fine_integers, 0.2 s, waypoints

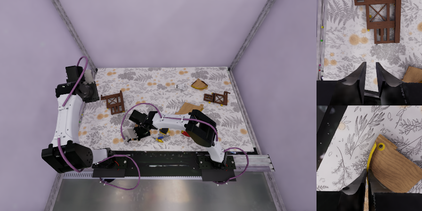R 142 133 26, -23 46 -86, 86 51 5, 4. L 297 369 233, 56 12 -82, 21 -98 0, 17. Camera -121 10 858, 51 2 -86, 1 -100 -2
14239,13307,2630,-13091,-23205,-4186,377,29731,36914,23253,-29230,-3088,-9253,1680

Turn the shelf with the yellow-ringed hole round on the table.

13899,12969,2543,-13061,-23156,-3953,0,29664,36905,23217,-29234,-3080,-9243,1688
